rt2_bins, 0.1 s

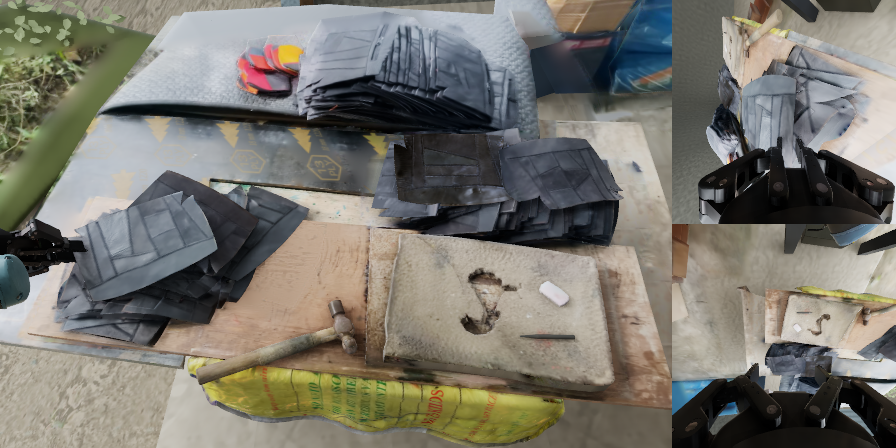R 371 -442 412, 47 1 -88, 1 100 1, 88. L 536 502 96, 42 -65 -63, -26 58 -77, 24. Camera -1 6 854, 62 2 -78, 1 -100 -2

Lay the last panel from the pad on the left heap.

0 128 128 128 128 128 128 0 127 129 128 128 127 128 175
